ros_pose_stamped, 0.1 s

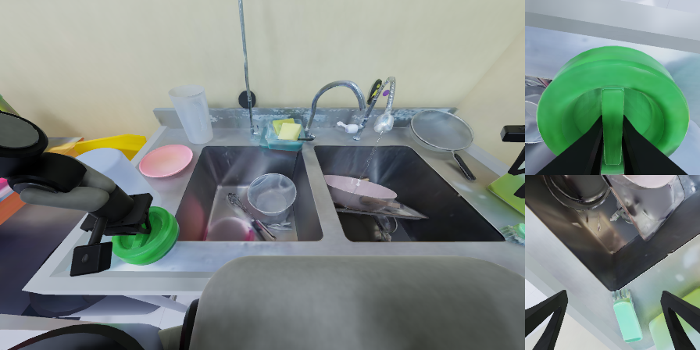R 326 -544 172, 7 8 -99, 77 -64 0, 89. L 239 337 102, 3 -1 -100, -14 99 -2, 16. Base. Camera 64 61 463, 70 0 -72, 0 -100 0
right_pose: {position: {x: 0.3256, y: -0.5444, z: 0.1718}, orientation: {x: -0.903, y: -0.425, z: -0.051, w: 0.022}}
right_gripper: {position: 0.0892}
left_pose: {position: {x: 0.2389, y: 0.3372, z: 0.1018}, orientation: {x: -0.072, y: 0.997, z: -0.008, w: 0.014}}
left_gripper: {position: 0.0155}
base: {forward: 0.0000, left: 0.0000, turn_left: 0.000}

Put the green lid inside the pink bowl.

right_pose: {position: {x: 0.3257, y: -0.5443, z: 0.1717}, orientation: {x: -0.903, y: -0.425, z: -0.052, w: 0.022}}
left_pose: {position: {x: 0.2460, y: 0.3066, z: 0.1059}, orientation: {x: -0.092, y: 0.995, z: -0.017, w: 0.022}}
left_gripper: {position: 0.0000}
base: {forward: 0.0000, left: -0.0001, turn_left: 0.000}
